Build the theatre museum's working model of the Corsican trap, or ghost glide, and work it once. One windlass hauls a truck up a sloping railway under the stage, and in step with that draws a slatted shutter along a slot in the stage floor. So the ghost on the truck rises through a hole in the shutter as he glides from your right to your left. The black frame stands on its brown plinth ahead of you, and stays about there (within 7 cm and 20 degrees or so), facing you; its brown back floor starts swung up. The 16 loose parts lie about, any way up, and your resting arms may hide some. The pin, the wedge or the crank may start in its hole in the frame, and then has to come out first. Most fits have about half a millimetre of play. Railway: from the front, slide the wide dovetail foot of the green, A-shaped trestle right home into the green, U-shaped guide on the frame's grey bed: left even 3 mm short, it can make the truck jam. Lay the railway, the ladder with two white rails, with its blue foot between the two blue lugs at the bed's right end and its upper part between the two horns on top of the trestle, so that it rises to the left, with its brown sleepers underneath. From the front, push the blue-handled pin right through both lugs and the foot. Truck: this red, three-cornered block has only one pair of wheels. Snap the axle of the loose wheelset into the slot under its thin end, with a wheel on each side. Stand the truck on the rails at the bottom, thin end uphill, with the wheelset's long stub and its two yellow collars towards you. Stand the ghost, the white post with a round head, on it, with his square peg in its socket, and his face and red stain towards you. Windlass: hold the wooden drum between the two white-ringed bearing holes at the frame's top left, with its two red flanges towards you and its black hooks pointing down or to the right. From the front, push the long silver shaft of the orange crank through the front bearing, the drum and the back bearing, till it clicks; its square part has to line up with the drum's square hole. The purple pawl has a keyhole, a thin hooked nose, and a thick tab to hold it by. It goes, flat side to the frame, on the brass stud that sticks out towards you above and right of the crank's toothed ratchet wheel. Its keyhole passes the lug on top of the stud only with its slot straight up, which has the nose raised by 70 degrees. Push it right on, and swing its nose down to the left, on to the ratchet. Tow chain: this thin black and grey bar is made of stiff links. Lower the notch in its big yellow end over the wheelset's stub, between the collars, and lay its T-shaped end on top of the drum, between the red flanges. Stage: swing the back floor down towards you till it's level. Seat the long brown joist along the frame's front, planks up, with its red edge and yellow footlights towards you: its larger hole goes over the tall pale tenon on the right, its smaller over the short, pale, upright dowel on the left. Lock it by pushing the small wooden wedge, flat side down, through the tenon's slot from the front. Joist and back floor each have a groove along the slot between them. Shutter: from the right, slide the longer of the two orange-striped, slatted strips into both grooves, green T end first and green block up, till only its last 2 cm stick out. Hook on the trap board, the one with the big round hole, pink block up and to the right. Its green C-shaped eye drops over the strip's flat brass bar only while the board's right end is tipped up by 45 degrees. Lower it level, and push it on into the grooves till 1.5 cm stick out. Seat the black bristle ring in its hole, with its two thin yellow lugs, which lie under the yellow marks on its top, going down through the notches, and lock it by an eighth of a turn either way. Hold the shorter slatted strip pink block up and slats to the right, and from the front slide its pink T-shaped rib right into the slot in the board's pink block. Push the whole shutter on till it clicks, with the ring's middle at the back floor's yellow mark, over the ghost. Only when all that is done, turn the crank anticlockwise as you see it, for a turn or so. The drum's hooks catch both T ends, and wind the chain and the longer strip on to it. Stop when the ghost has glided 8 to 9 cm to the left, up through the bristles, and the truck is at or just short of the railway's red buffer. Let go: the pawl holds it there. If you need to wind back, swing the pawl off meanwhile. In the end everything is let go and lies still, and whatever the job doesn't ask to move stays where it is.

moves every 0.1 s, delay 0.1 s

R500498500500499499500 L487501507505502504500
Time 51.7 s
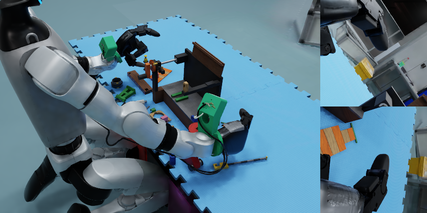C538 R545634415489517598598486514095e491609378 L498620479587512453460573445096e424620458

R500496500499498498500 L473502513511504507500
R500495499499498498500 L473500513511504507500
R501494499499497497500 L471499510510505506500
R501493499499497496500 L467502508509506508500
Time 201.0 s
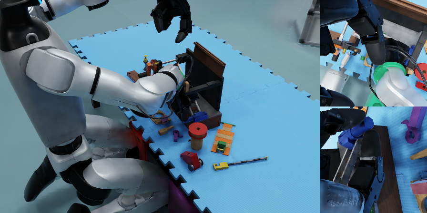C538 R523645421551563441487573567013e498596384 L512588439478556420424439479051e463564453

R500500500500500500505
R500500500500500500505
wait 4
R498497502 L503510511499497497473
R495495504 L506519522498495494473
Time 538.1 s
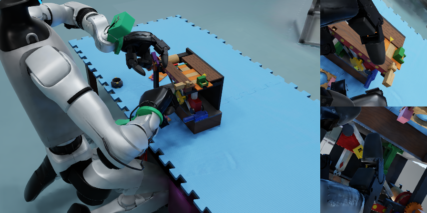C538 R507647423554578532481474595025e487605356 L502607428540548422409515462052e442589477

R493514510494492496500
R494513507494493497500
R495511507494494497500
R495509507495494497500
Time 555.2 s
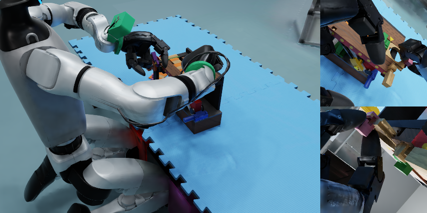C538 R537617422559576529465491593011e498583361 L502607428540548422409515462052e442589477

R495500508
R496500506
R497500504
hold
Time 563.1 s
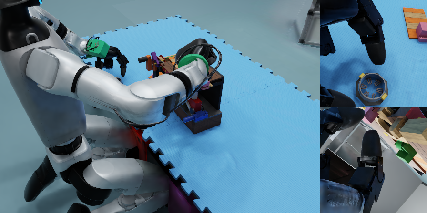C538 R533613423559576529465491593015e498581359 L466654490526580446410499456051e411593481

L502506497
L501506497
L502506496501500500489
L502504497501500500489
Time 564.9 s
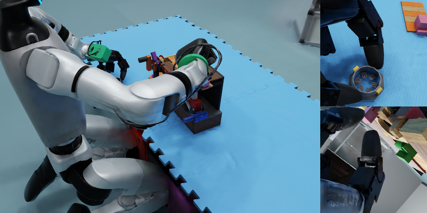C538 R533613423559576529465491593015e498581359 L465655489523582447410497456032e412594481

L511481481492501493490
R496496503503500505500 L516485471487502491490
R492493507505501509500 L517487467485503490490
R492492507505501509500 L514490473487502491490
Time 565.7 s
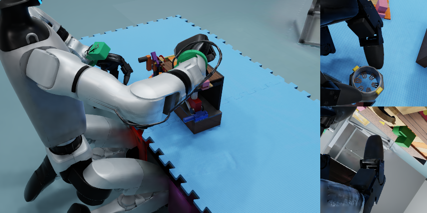C538 R530610426550580533469480593042e498582359 L472649469529560425407498463032e411595480

R489494508504499510513 L513482468484502489490
R490494508503499508509 L512483472486501490490
R489494509504498509507 L511480472486501489490
R487494510504498510506 L511477470484501489490
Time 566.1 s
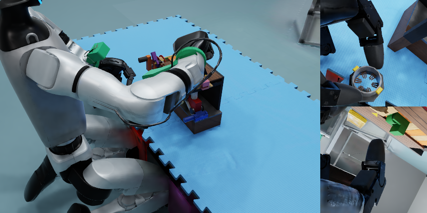C538 R527609428542583536472474592049e498582360 L475645459531545416406500466032e412598479

R488494509504498509505 L510479474486501490490
R489494508504498509505 L509476475485501489490
R488494508504497510500 L509473473483500488490
R489496507503497509500 L508476477486500490490
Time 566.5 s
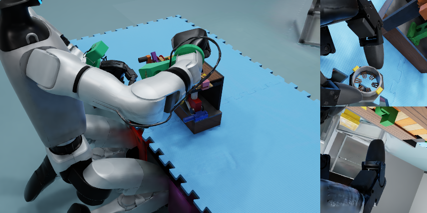C538 R524608430532585541473467590050e498582360 L477639449532526409405503468032e412601478

R488496507503498510500 L508473478485500489490
R486495508504497511500 L507470477483500488490
R489496506504498509500 L506474482486499490490
R486495507504496511500 L505474486487499490490
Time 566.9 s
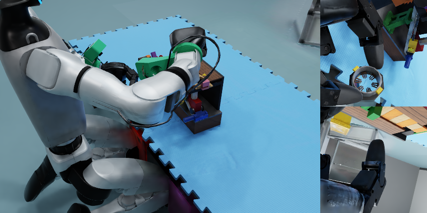C538 R520606432522587545475460588051e499583361 L479632441533507406406507468032e413603476

R482495508505495514500 L504473487487499490490
R476492510506493519500 L505470485485498489490
R475491509507493521500 L504469487485498489490
R474489508508491521500 L504469490486498489490
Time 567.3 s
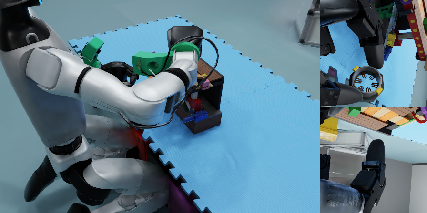C538 R515605435506586550478452585051e499584362 L480626437534494406407510466032e413605475

R474488506508491521500 L504469493486498489490
R475486504509490520500 L504468495486497489490
R476486503509490520500 L504467496486497488490
R476484501510489520500 L503465499485496487490
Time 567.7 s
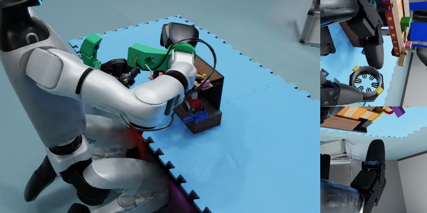C538 R506601437478578558484438577051e499587363 L482616434534475409409515461032e414608473

R478483500511489520500 L503463500485496487490
R480482497511489519500 L502461503484495486490
R481482496512489518500 L501458505483495485490
R484483494512490516500 L500460506483495485490
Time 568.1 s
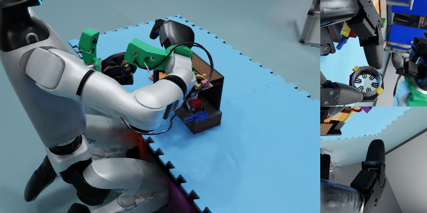C538 R499597437456563563491426567051e498590364 L483605434534456417413520454032e415610472

R486484494511491515500 L498463507485496487490
R489485493511491514500 L497468507487496488490
R489485492511492513500 L497471507488497489490
R491487491511492512500 L497473507488497489490
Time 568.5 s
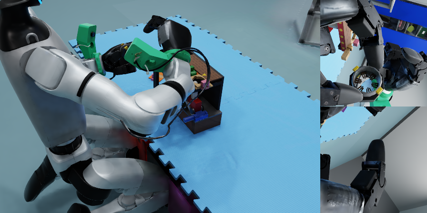C538 R495592435441546566498417556051e498592364 L483596436531441425418524448032e416612470

R492487491510493511500 L496474507488497490490
R492488491510492510500 L496475506490498491490
R493489491510493509500 L496478505491499492490
R493491490510493509500 L497485503494499494490
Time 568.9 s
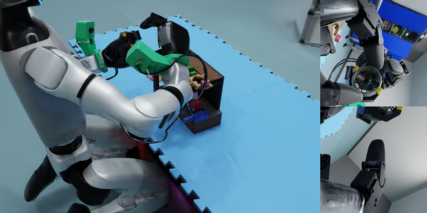C538 R493589432431532565504412547051e497595365 L483589438527431432421525443032e418613469

R494492491509494508500 L497490502495499496490
R495494493506495506500 L497493502497499497490
R495495494506496505500 L497494501498500497490
R495496494506496505500 L497494501498500497490
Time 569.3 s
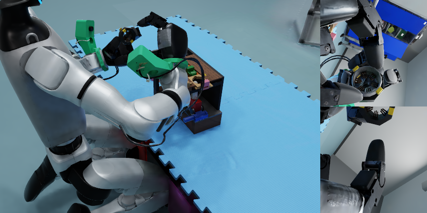C538 R491587430427522564508409540051e496597365 L483588438527429434422524442032e418613468

R495496494505496504500 L497494501498500498490
R496496494505496504500 L498495500
R495496494505496504500 L499497500
R495498496504496503500
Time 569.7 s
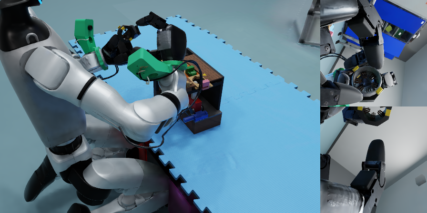C538 R490585428424514563511407534051e496598365 L482587438525428435422525442032e418613468

R497499498502497502500
R497500499
R498500499
R497501499
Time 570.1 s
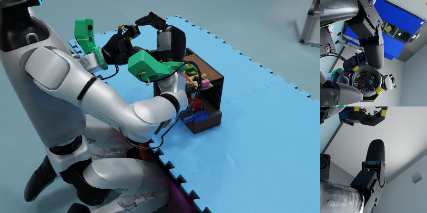C538 R490585428423512562512406533051e496598366 L482587438525428436423525442032e418613468

R497501499
R497501500
hold
hold
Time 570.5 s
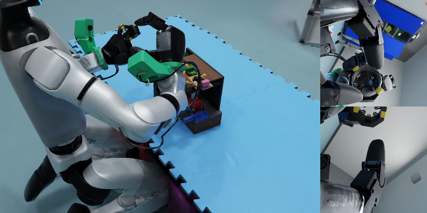C538 R490585428422512562512406533051e496599366 L482587438525428436423525442032e418613468

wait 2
R494501504
R490501507
R490502507
R492501507
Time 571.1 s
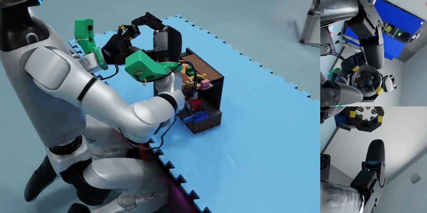C538 R487585429421511561513406533051e495599366 L482587438525428436423525442032e418614468

R493501507501501499500
R493501506
R493501506
R494501505
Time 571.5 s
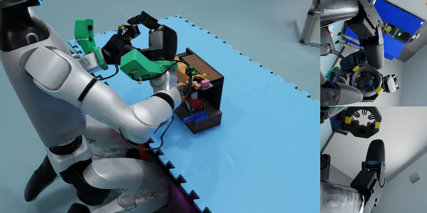C538 R485585431421510561513406532051e495601367 L482587438525428436423525442032e418614468

R495501505
R496501504499501499494
R497501503499501499494
R497501502
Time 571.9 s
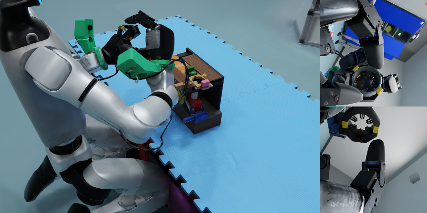C538 R483586432422510561513406532051e495601367 L482587438525428436423525442032e418614468

R498500502
R499500502500500499460
R500500501500500499460
R500500501500500499463
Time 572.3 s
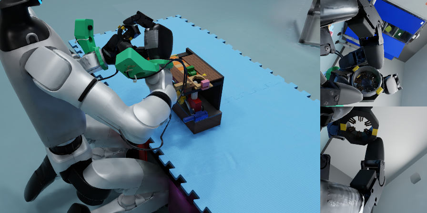C538 R482586433422510561513406532041e495601368 L482587438525428436423525442032e418613468

R500500501500500499463
R500500501500500499463
hold
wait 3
L500500500500500500514
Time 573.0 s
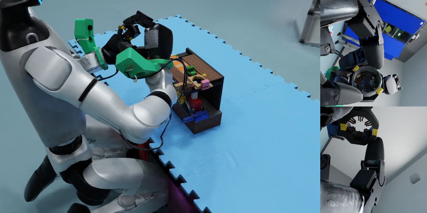C538 R482586433421510561513406532041e495601368 L482587439525428436423525442032e418613468

L500500500500500500513
L500500500500500500511
L499500500500500500506
L499500500500500500505
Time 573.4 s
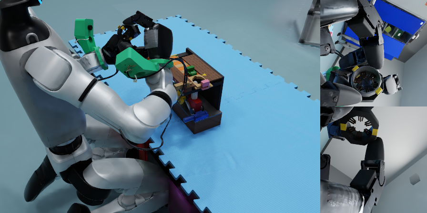C538 R482586433422511561512406533041e495601368 L482587439525428436423525441034e418613468

hold
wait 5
L498507505503501499520
L495515511505502498520
R505505503495503494490 L497514511503501499517
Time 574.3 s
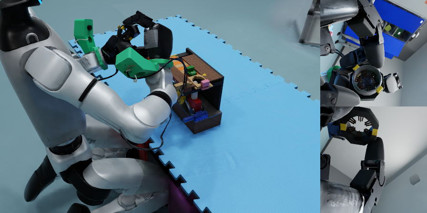C538 R482586433422511561512406532041e495601368 L481588439522430432422529444044e417613469

R509511507491504487490 L500508508500499500511
R513516509486505483490 L501502503499499501508
R514518509485506483490 L501502502499499501507
R518520508483507483490 L501501502499500501506
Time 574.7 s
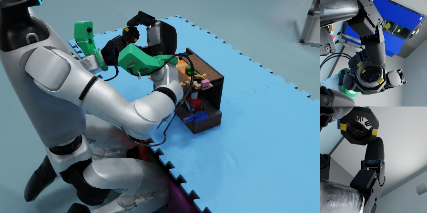C538 R487589435429530563500410543041e497597368 L480590441522430432422529444050e416613469

R519520508483507483490 L501501501499500501505
R523522507481508485490 L502499497504502498505
R526524506480510486490 L502497492510504496500
R526516502483509488490 L504499491514504496500
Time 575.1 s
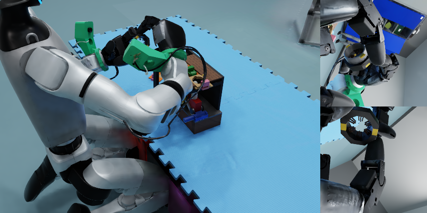C538 R494595437441555560489422561041e498593367 L481589440520432429422533447050e417612470

R527515501483509488490 L504501490516504497500
R527513500483509490490 L505502491516503497500
R527512499484509491490 L506503492517503497500
R525511498485509493490 L507503493516503498500
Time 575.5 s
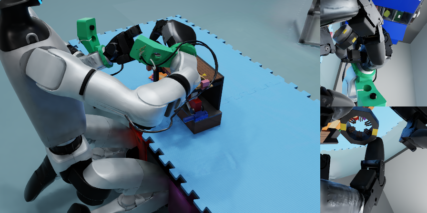C538 R502599437455572552487437576041e499589367 L482589436512445417421546459051e420610472

R523509497487509494490 L507504494516503498500
R522507496488508495490 L508505494516502498500
R521506496488508495490 L509506495517502498500
R521506496488508496490 L509506497518502499500
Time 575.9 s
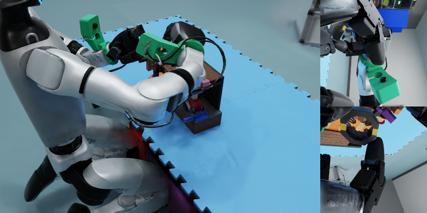C538 R509602436464582545491449586041e500586367 L483590433505462408421555473051e423608474

R521506496488509497490 L510507498518502500500
R522506496488509498490 L511507499517501500500
R522505496488510498490 L511508500517501500500
R524506496487511498490 L512509501517501501500
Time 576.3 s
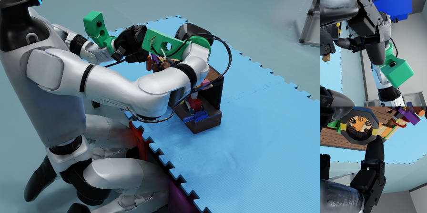C538 R515604435469588537498461592041e501584368 L486592431501479402421560487051e426605475

R524506496486512499490 L513509503518501501500
R524507495486512500490 L514509504518500502500
R522506495486512501490 L515509506518499502500
R519506496487511501490 L515509508517499503500
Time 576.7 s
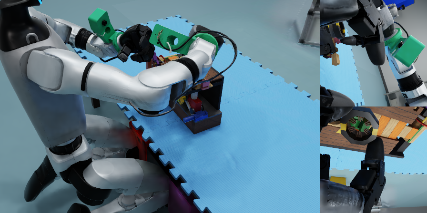C538 R521606433473593526510476597041e501582370 L489595430496501400421561503051e429601477

R517505496489510501490 L516508510517498504500
R514505496490509502490 L516507512516497504500
R513505496491509502490 L516507513516497504500
R511504497492508502490 L517507514516497505500
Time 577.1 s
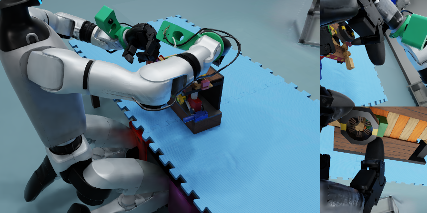C538 R526608432472595516522490597041e502580372 L493599432494523403418555518051e433596478

R509504497493507502490 L519506517517496506500
R508503497493506502490 L519505519516495507500
R507502498494505501490 L518504520514494507500
R505500499496503500490 L517503520513493507500
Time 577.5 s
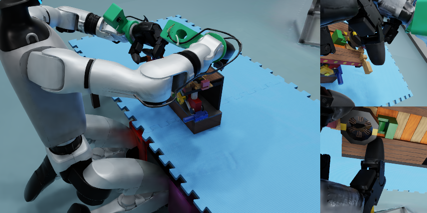C538 R528610431470595511528498596041e502580374 L497602435492540409415545527051e436592479

R504498499 L517502521512493507500
R503497499 L518500524512492509500
R503497499 L518499525512491510500
R502497499 L514497519508492507500
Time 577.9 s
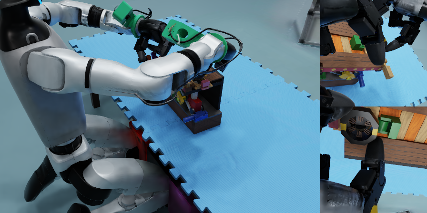C538 R529610431470595509530500595041e502580375 L502605441491555417409529530051e438587479

R502498500 L512496518505492506500
L511494517504492505500
L512493517504492505500
L511492515503493504500
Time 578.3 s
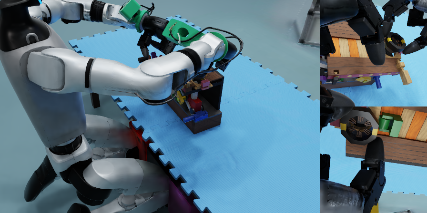C538 R529610431471595509530501595041e502580375 L504606445490561422405519527051e440584479

L510491515502493503500
L509491514502493503500
L508490511501494501500
L508490511500494502500
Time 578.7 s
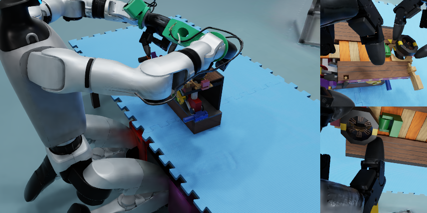C538 R529610431471595509530500595041e502580375 L505607448489564424404512524051e441582479

L508490511500494502500
L508489510500494501500
L507490508499495499500
L506490506499496498500
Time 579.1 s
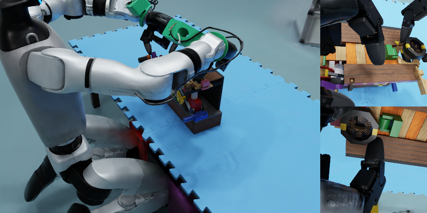C538 R529610431471595509530500595041e502580375 L506607450489565425402507521051e442581479

L505490505498497498500
L505490505498497498500
L506489505498497497500
L505491504499498497500
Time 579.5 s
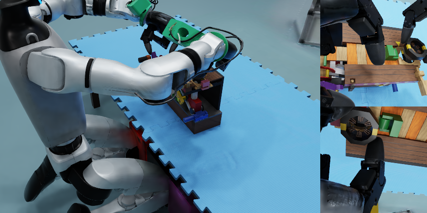C538 R529610431471595509530500595041e502580375 L507606450490565424402508520051e442581479

L503493502
L502496500
L501498500
hold
